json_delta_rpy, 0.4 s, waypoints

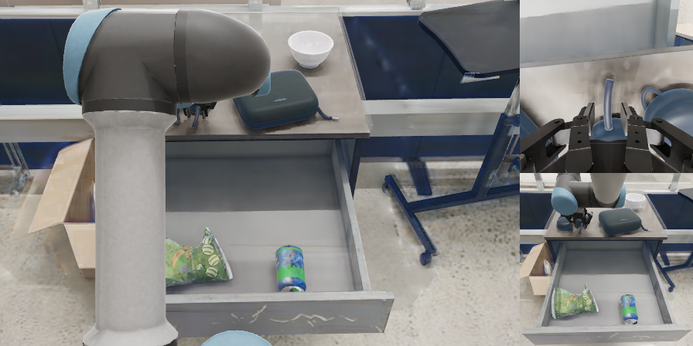R 777 104 32, 28 -3 -96, 12 99 0, 32. Camera -283 -12 829, 72 -3 -69, -4 -100 0

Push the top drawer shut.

{"arm": {"position": {"x": -9.4, "y": 1.6, "z": 26.3}, "rotation": {"roll": 0.0, "pitch": -0.2, "yaw": 0.0}}}
